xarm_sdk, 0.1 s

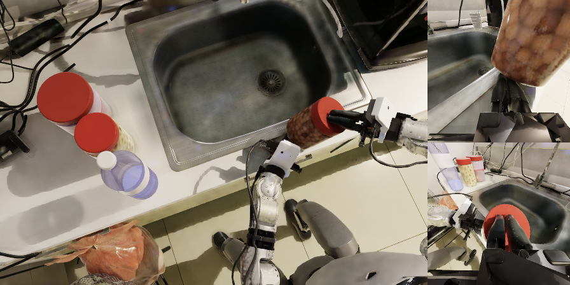R 339 -152 139, 76 56 -32, 59 -81 -1, 0. L 364 -88 13, 52 -81 -26, -84 -54 1, 0. Camera 271 193 841, 21 -12 -97, -51 -86 0
right.set_servo_cartesian([339.3, -152.1, 139.1, -178.9, -71.2, 35.0])
right.set_gripper_position(0)
left.set_servo_cartesian([364.1, -87.5, 13.0, 176.9, -74.6, -54.0])
left.set_gripper_position(0)

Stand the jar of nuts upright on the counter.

right.set_servo_cartesian([340.5, -143.9, 134.0, -177.4, -70.2, 33.9])
left.set_servo_cartesian([361.2, -87.7, 5.4, 177.3, -74.5, -54.9])
